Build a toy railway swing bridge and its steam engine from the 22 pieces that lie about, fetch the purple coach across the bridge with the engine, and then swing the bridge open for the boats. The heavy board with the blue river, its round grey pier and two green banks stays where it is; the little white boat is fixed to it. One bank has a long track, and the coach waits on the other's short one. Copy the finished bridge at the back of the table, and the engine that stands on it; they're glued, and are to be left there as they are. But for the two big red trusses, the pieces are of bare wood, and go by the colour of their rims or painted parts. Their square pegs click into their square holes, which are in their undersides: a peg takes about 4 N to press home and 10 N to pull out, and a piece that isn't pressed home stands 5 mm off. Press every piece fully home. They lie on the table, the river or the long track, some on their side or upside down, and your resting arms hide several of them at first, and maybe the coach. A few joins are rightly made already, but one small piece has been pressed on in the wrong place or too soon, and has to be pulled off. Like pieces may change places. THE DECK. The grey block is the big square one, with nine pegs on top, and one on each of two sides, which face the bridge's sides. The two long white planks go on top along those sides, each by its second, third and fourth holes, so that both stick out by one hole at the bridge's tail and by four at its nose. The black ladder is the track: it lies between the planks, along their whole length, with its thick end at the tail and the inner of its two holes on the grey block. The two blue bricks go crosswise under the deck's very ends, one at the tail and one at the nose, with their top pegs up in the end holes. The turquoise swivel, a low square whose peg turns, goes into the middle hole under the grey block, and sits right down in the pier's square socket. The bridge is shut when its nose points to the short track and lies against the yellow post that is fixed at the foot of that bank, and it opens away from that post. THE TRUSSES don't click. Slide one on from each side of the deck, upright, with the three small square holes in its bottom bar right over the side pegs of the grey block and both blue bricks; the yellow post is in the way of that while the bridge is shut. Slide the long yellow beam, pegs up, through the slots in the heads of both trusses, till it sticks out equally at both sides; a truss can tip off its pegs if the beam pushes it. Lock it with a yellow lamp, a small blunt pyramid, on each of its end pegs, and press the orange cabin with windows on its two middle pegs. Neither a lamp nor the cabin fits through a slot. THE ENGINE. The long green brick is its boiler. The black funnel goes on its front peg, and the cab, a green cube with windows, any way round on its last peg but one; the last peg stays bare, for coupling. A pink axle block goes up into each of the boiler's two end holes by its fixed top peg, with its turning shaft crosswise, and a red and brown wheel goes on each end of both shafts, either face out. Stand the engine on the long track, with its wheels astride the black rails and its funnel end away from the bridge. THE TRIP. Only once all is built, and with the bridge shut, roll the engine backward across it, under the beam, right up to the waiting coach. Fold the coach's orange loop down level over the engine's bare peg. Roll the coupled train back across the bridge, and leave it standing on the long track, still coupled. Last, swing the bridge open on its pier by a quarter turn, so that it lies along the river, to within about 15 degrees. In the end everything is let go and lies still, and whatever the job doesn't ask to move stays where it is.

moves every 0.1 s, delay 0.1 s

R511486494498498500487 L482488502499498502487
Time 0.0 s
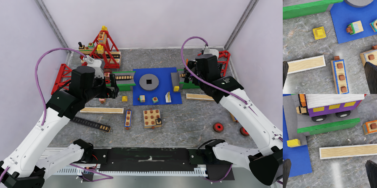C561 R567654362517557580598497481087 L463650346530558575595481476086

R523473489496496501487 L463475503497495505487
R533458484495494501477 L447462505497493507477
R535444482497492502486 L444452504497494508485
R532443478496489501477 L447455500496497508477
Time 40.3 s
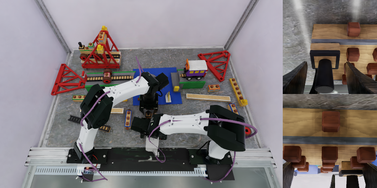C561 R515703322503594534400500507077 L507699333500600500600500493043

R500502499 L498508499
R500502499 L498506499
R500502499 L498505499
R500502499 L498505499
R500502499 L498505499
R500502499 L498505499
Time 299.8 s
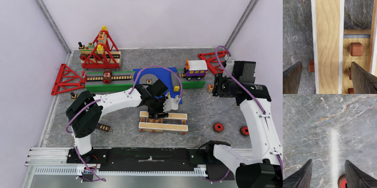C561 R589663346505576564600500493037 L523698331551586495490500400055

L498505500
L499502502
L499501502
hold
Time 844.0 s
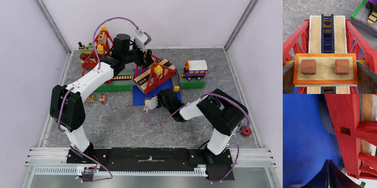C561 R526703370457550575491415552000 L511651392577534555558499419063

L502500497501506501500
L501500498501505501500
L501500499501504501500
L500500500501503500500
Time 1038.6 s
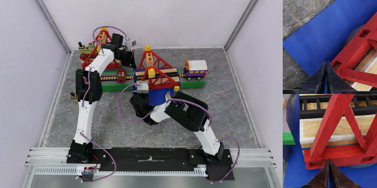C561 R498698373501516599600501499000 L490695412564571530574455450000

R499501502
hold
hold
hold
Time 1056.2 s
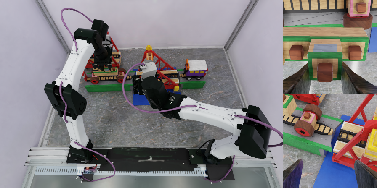C561 R496650357462524589592508538060 L455660381503594534600498498031

R471522518496491493500 L520510526500497502490
R475516517497493495500 L517510525501497501490
R478510515499494498500 L510506513
R481505512500494500500 L500500502
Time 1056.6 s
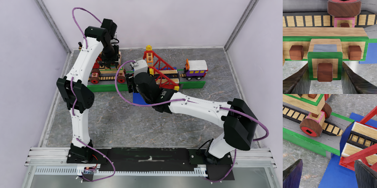C561 R489657362458530586590505543060 L462665388502594533600498499031

R481505512501495500500 L496492499
R482505512501495500500 L495491501
R484502511502496501500 L495491501
R486498509502496502500 L495491501
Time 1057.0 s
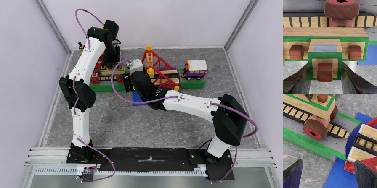C561 R484661365456533584589504545060 L462666388501595532600498500031

R488495509502497502500 L497492500
R489494508502497502500 L498494500
R489495508502497502500 L499497499
R490497508502497502500 L499497500
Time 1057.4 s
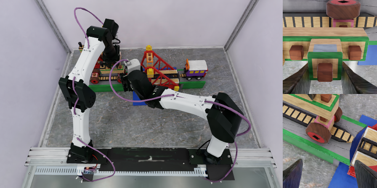C561 R482662367455533583589504546060 L462665388500594533600499501031

R491497507502497502500
R493495506502497502500
R494492504502497502500
R495491503503498502500
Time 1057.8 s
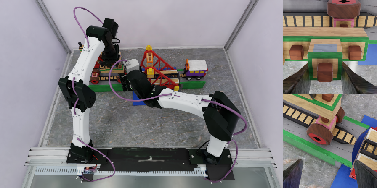C561 R481664368455533583588505547060 L462664388500594534600499501031

R496491503503498502500
R496492503503498501500
R496493502
R498495502
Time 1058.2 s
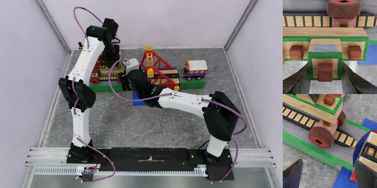C561 R480663369453531583588505548060 L462664388500594534600499501031

R499498501
hold
hold
R500502500
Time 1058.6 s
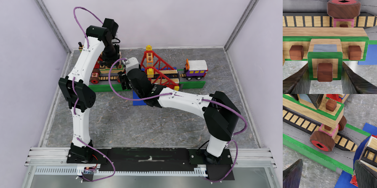C561 R479661369452530583587504549060 L462664388500594534600499501031

R500502500
R500502500
hold
hold
hold
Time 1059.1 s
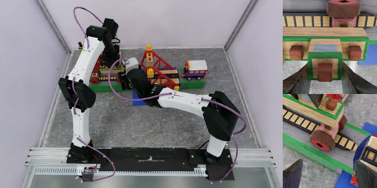C561 R479662369452530583587504549060 L462664388500594534600499501031

L497503500499500501490
L495504500
L493505500
L493507500498499501490
L492510500
L493512500
L493514500
L494509501
L495503503
L495499503
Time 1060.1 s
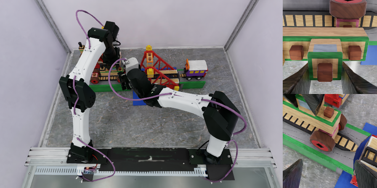C561 R479662369452530583587504549060 L461668387499595530600500502031

L495499503
L494499502
L494499502
L495499501
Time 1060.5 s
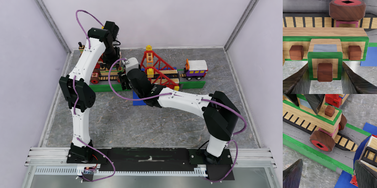C561 R479662369452530583587504549060 L461668388499595531600500502031

L497497500
L499496499
L500496499
L500498499
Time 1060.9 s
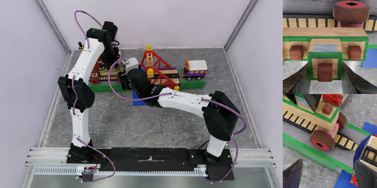C561 R479662369453530583587504549060 L460668388499595532600500503031

hold
hold
L500502500
L500502500
L500502500
L500502500
L501502500
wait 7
L503500499
L506498499500501500490
L506500499
L504502499
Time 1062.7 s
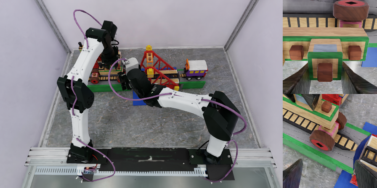C561 R479662369453530583587504549060 L460667388499595533600500502031

L504504499
L504504499
L504504499
L503504499
L503504499
L503503499
L502501500
